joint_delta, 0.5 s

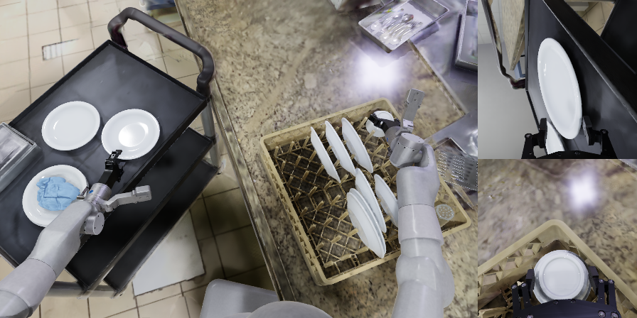R joints 69 18 -52 -28 62 33 -9, 785 -287 111, 80 -2 -60, -5 -100 -4, 71. L joints -90 97 127 -95 0 3 13, 450 554 95, 91 11 -41, -40 -6 -91, 48. Camera 121 80 1026, 41 9 -91, 22 -98 0

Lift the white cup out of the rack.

R502495497511497495505497 L500500500500500500500501
